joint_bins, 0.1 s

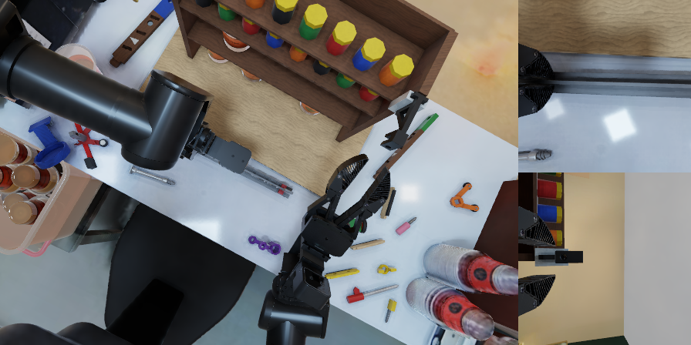R joints 17 -22 13 -117 -3 -28 -26, 453 -222 334, 88 -3 48, -3 -100 -1, 33. L joints -86 26 -102 -109 57 79 -18, 382 86 53, 3 2 -100, -100 -2 -3, 4. Camera 303 -47 840, 12 -4 -99, 47 -88 9

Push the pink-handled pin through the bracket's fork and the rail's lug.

136 128 125 116 122 144 124 83 120 126 127 128 128 127 118 0
